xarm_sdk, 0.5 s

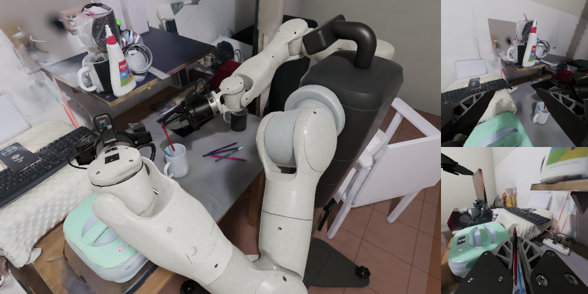R 423 204 244, 46 86 -24, 89 -46 2, 6. L 357 399 378, 88 -39 -28, -39 -92 2, 82. Camera -131 574 752, 48 -55 -68, -76 -65 -2
right.set_servo_cartesian([422.7, 204.5, 243.7, 174.1, -76.1, 68.0])
right.set_gripper_position(60)
left.set_servo_cartesian([357.2, 399.1, 377.7, 175.0, -73.8, -18.4])
left.set_gripper_position(850)

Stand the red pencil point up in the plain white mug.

right.set_servo_cartesian([432.2, 198.3, 240.5, 180.7, -76.3, 59.1])
right.set_gripper_position(0)
